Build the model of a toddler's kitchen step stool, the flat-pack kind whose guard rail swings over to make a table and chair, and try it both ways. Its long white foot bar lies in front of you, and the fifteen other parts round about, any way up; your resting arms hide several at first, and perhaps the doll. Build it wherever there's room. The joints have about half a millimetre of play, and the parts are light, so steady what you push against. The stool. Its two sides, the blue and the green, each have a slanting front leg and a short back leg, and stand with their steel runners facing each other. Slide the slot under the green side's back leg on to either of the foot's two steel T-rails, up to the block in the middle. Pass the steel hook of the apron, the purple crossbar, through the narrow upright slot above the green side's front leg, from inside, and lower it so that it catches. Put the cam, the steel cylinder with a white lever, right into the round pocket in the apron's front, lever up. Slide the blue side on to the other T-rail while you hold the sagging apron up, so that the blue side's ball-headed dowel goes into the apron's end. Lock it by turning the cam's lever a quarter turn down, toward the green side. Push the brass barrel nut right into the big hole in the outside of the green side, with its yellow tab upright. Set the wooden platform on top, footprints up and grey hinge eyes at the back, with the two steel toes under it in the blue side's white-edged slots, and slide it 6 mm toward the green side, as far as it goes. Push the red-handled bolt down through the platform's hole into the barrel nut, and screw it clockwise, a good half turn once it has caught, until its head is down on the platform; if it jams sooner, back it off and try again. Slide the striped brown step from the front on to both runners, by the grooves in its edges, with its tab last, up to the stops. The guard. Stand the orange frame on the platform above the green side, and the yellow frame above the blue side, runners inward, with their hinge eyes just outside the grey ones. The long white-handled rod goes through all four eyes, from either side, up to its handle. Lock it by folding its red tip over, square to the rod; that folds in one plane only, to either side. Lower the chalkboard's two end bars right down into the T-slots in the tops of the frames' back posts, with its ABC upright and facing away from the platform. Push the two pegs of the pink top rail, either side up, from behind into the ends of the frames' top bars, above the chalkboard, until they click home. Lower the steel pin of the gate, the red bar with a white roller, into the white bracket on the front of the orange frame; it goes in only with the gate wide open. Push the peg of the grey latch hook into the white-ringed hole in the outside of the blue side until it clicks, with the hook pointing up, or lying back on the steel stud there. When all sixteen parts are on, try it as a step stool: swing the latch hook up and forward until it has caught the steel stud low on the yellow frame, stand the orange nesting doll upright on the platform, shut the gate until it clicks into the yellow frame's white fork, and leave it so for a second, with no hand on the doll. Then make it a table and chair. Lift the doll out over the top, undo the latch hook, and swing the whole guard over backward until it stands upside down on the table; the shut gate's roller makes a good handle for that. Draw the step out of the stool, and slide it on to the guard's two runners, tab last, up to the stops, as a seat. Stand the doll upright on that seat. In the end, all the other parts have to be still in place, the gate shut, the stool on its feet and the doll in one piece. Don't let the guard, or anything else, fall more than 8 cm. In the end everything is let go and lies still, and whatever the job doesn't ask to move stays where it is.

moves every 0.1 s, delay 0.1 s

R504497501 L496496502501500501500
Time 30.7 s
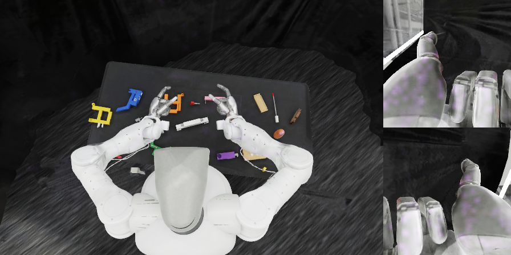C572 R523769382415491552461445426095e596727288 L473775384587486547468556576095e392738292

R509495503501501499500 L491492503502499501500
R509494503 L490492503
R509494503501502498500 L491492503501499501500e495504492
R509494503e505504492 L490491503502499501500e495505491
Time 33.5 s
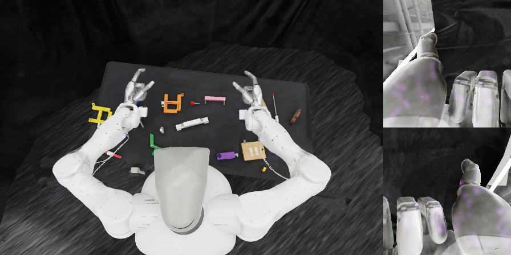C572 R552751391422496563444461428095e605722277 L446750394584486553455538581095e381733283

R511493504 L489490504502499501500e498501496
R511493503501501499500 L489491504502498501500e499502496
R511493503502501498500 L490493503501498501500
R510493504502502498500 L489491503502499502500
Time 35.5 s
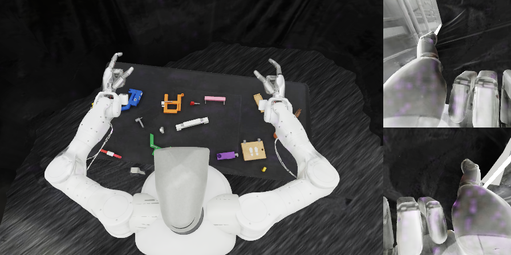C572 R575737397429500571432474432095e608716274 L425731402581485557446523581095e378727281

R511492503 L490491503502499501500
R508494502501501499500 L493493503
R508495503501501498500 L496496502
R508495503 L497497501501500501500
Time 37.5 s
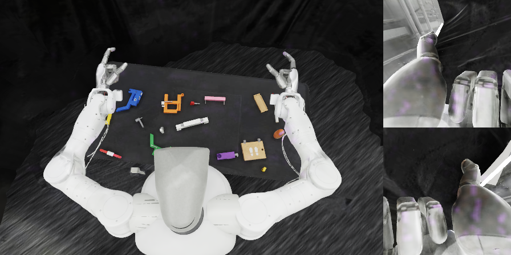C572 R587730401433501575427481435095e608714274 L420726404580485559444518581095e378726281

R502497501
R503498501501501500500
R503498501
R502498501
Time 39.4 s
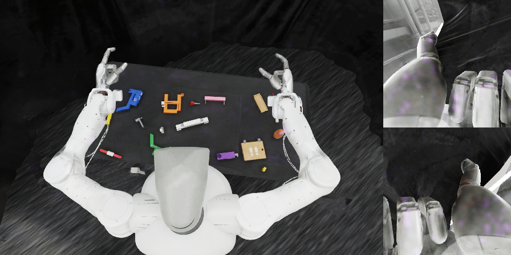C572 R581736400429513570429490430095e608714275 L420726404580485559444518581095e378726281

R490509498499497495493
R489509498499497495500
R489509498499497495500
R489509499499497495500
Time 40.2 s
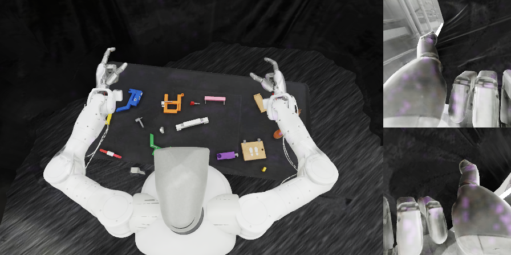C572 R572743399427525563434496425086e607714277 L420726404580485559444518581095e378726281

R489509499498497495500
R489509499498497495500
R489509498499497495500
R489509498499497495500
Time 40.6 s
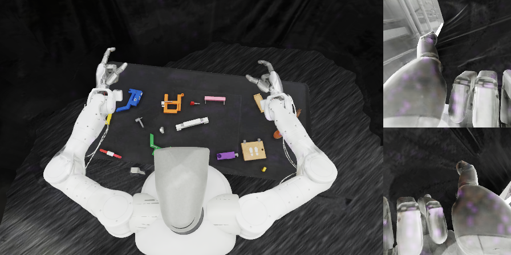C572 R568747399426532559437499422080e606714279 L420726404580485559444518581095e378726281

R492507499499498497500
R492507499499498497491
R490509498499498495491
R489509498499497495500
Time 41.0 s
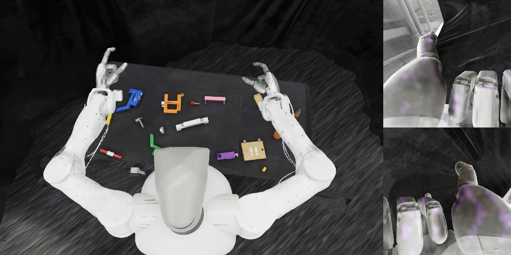C572 R564750398426537556440501420073e605714280 L420726404580485559444518581095e378726281

R489509498499497495500
R489509498498497495500
R489509498498497495500
R492507499499498496500
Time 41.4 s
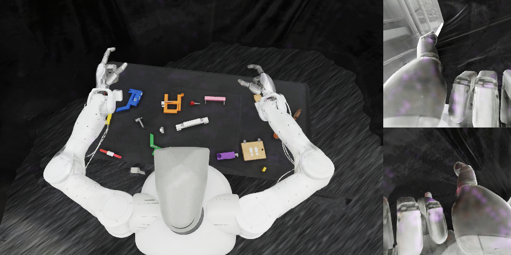C572 R560754398427544552444504418071e604714281 L420726404580485559444518581095e378726281

R492507499499498496492
R490508498499497496492
R488509498499497496500
R489509498499497495500
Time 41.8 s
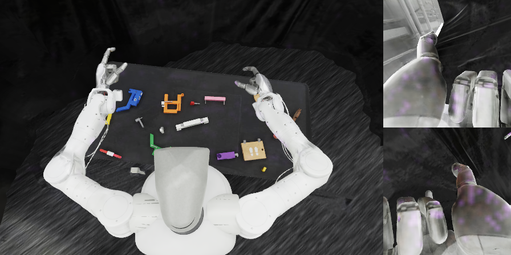C572 R556757397428549549447506415063e603714283 L420726404580485559444518581095e378726281

R489509498499497495500
R489509498499497495500
R491507499499498496500
R492507499499498496491
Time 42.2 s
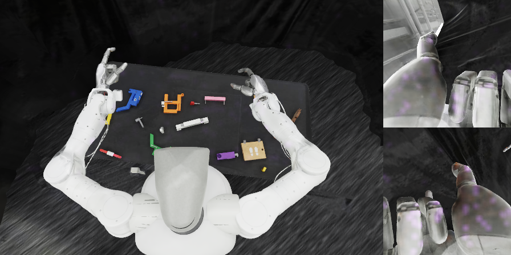C572 R551761397430555545451508413063e602714285 L420726404580485559444518581095e378726281

R490509498498497496491
R489509498498497495500
R489509499499497495500
R489509498499497495500
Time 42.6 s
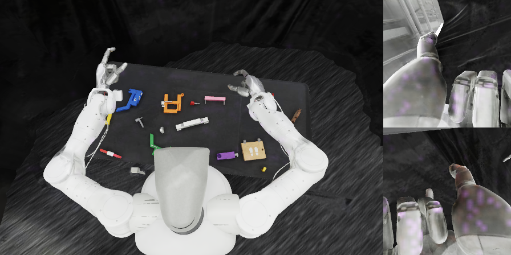C572 R547764396432561541455509411053e600714287 L420726404580485559444518581095e378726281

R489509498499497495500
R491507499499498496500
R492507499499498496492
R491508498499497496492
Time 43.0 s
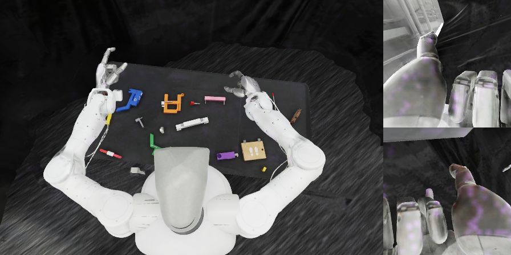C572 R543768396434566537459510409051e599714289 L420726404580485559444518581095e378726281

R489509498499497495500
R489509498498497495500
R489509498498497495500
R490509499499497495500
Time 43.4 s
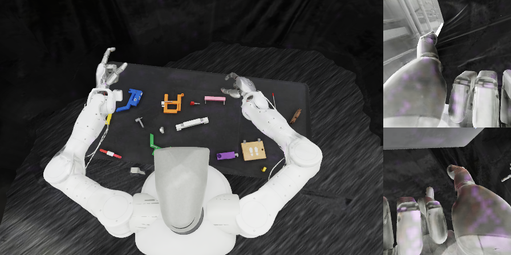C572 R539771395438571533464511408045e597714292 L420726404580485559444518581095e378726281

R492507499499498497500
R491507498499498496492
R490509498499497495492
R489509498499497495500
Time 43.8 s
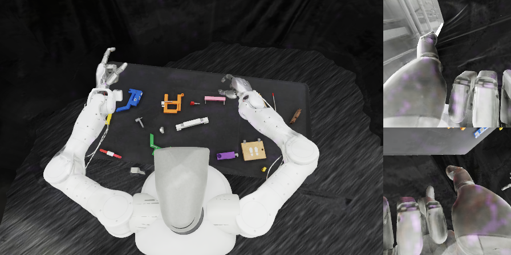C572 R535775394441575529468511406039e594714294 L420726404580485559444518581095e378726281

R490509499499498495500
R489509499499497495500
R489509498498497495500
R492507498499498497500
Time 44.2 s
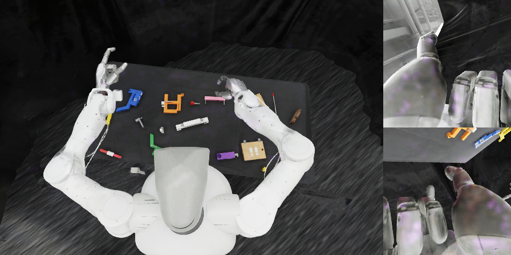C572 R530778394446580525472511405037e591714297 L420726404580485559444518581095e378726281

R492507499499498497500
R490509498499497495500
R488509498499497495500
R489509498499497495500
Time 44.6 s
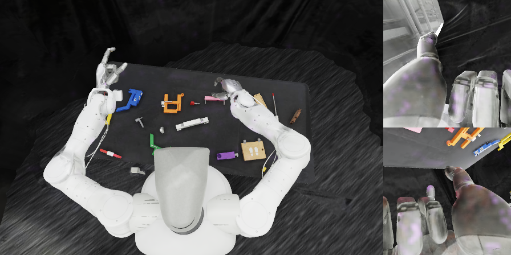C572 R526782393450584522476511404037e588714299 L420726404580485559444518581095e378726281

R489509498499497495500
R489509498498497495500
R492507499499498496500
R492507499499498496495
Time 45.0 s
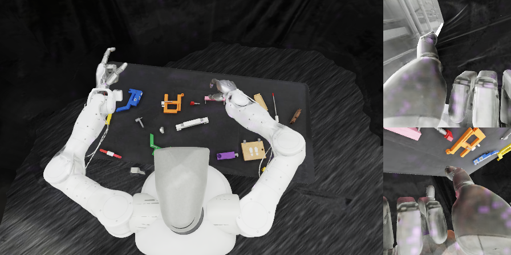C572 R522785393455587518481511402037e585714302 L420726404580485559444518581095e378726281

R491509499499497496495
R489509498499497495500
R489509497499497495500
R489509498499497495500
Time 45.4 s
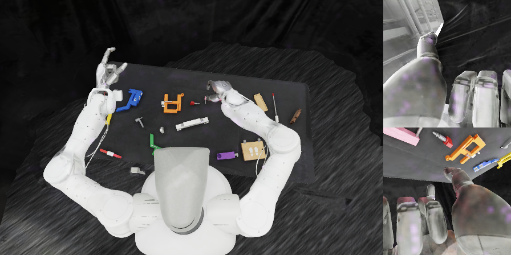C572 R518789392460590515485510402032e581714304 L420726404580485559444518581095e378726281

R489509499498497495500
R491507499499498496500
R492507499499498496500
R491509498499497496500
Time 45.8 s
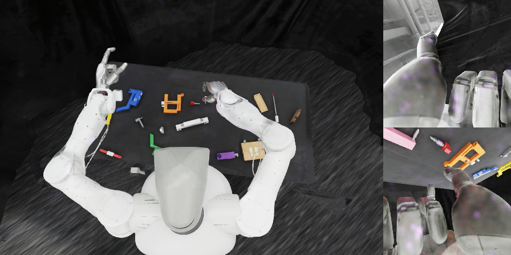C572 R513793392466593511490509401032e576715307 L420726404580485559444518581095e378726281

R489509498499497495500
R489510498498497495500
R489509498498497495500
R489509497499497495500
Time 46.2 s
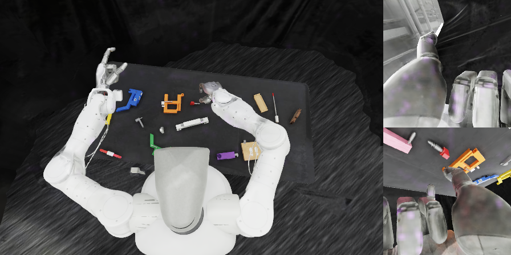C572 R509796392472596508494507400032e571715309 L420726404580485559444518581095e378726281

R491508498499497496500
R492507498499498497500
R492507498499498497500
R493507498499498497500
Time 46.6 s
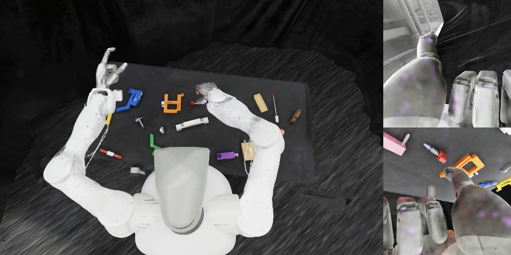C572 R506799391477597506498506400032e567716310 L420726404580485559444518581095e378726281

R493506499499498497500
R494506499499498497500
R494506498499498497500
R495505498500498498500
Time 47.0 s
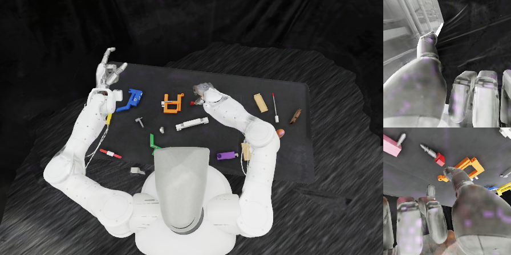C572 R503801391481598504501504400032e563717311 L420726404580485559444518581095e378726281

R495504499500498498500
R496504499
R496504498499499498500
R497503499
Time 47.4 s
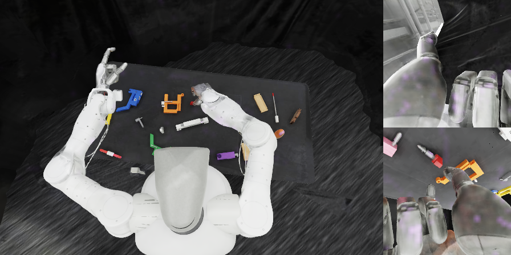C572 R501803390484599503503504400032e560718312 L420726404580485559444518581095e378726281

R497503499
R498503499500499499500
R498502500
R498502500499499499500
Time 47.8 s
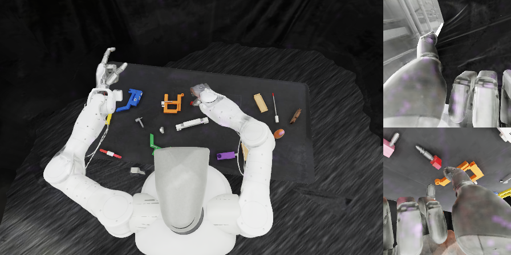C572 R500804390485599503504503400032e558718312 L420726404580485559444518581095e378726281

R497503499499499498500
R497503498
R497503499
R498503499500499499500
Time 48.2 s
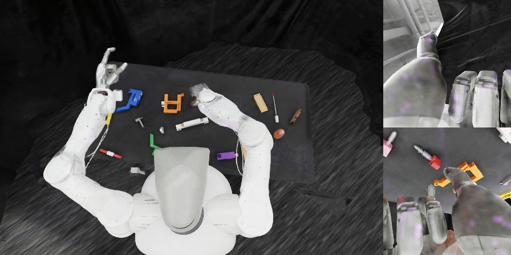C572 R499805390487599502505502400032e557719313 L420726404580485559444518581095e378726281

R497503499500499498500
R497503499
R498503499499499499500
hold
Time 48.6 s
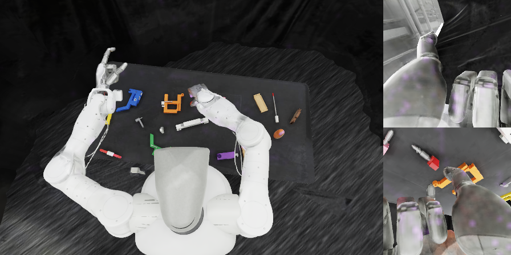C572 R498805390489599501506502400032e555719313 L420726404580485559444518581095e378726281

hold
hold
hold
R500505500
R501510501
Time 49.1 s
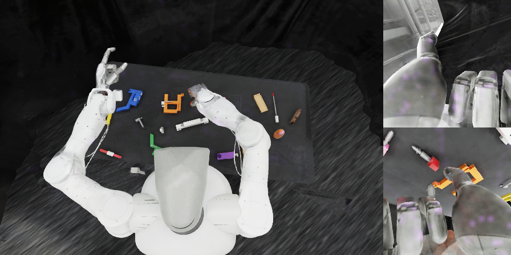C572 R498806390489599501506501400032e555720313 L420726404580485559444518581095e378726281

R500513501
R499514500
R498514499
R499510500
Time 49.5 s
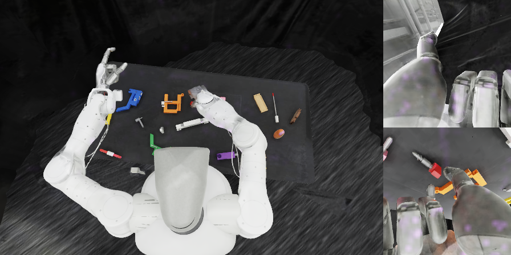C572 R498812390489599501506501400032e552723312 L420726404580485559444518581095e378726281

R499509500
R499510500
R498509500
R498505500500500499491
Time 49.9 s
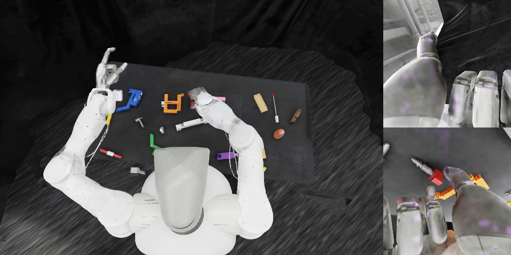C572 R497816390489599501506501400032e549727311 L420726404580485559444518581095e378726281

R498503500500500499491
R498502501500500500490
R498501501500500500494
R498501500500500500494
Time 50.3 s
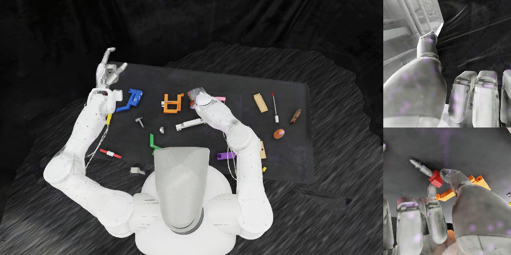C572 R497817391490599501506501400017e547728311 L420726404580485559444518581095e378726281

hold
R499500500500500500488
R499500501500500500489
R500500500500500500495e502504499
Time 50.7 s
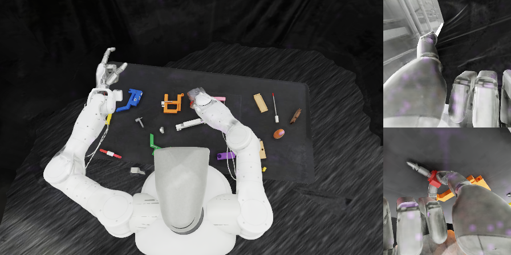C572 R496817391490599501506501400008e547728311 L420726404580485559444518581095e378726281

R500500499500500500495
R501500500500500500495
R500496501
R499491501
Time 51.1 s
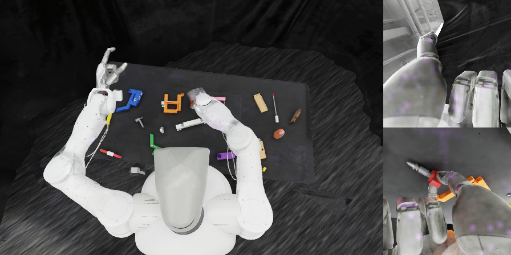C572 R496817390490599501507501400008e548729311 L420726404580485559444518581095e378726281

R500488500
R501486500
R501485501
R500490501
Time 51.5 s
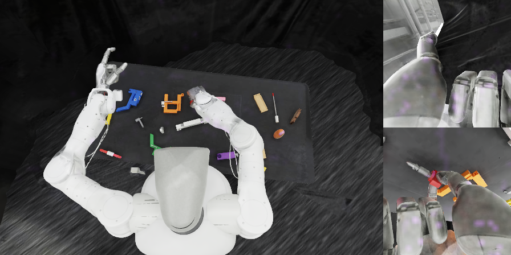C572 R496812390490599500507501400008e550725312 L420726404580485559444518581095e378726281

R500492501
R500491500
R500494501
R500498501
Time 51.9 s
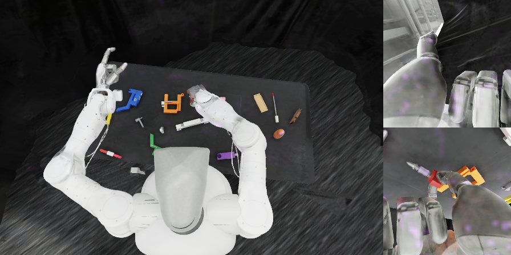C572 R496809390490600501507501400008e552723312 L420726404580485559444518581095e378726281

hold
hold
hold
hold
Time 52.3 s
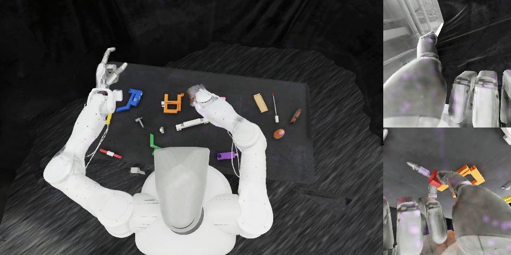C572 R496809391490599501507501400008e552723312 L420726404580485559444518581095e378726281

hold
R506500498
R512500496
R513499496
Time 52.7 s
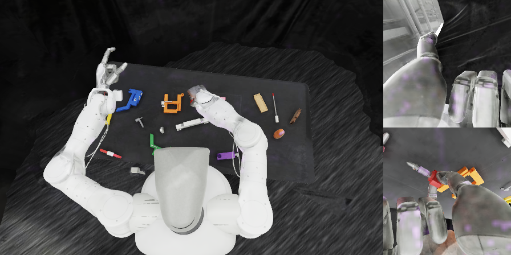C572 R497809390490599500507501400008e554722312 L420726404580485559444518581095e378726281

R512500496
R513500496
R514500496
R514499496
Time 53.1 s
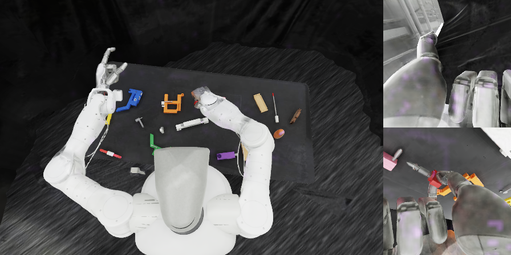C572 R504809387490599500507501400008e560721311 L420726404580485559444518581095e378726281

R514499496
R513500496
R513500495501501500495
R510500497
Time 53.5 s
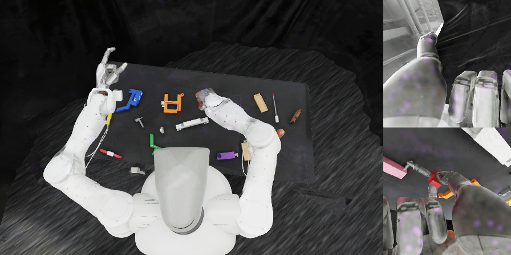C572 R508809385490599501507501400008e565719310 L420726404580485559444518581095e378726281

R510500497
R512499496
R514499496
R513500496
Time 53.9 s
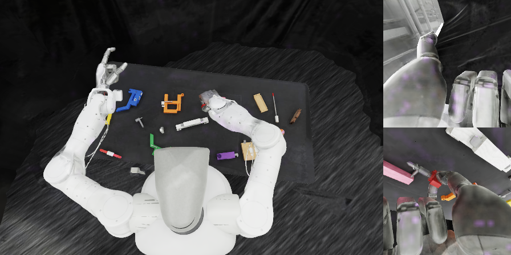C572 R513809383490599501506502400008e570718309 L420726404580485559444518581095e378726281

R513500495
R513500495
R513500496
R513500496
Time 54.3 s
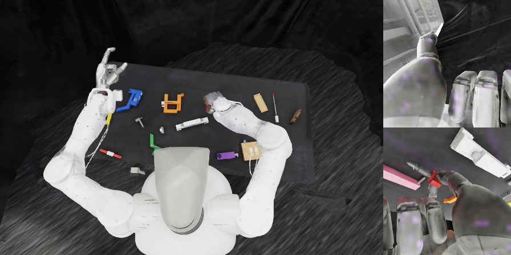C572 R519810380490599501506502400008e574717307 L420726404580485559444518581095e378726281

R508499497
R508499497
R511499496
R513500496
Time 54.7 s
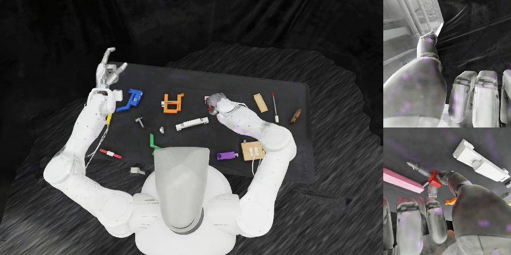C572 R523810379490599501506502400008e578716306 L420726404580485559444518581095e378726281

R513500496501501501495
R513500495
R514500495
R513499495
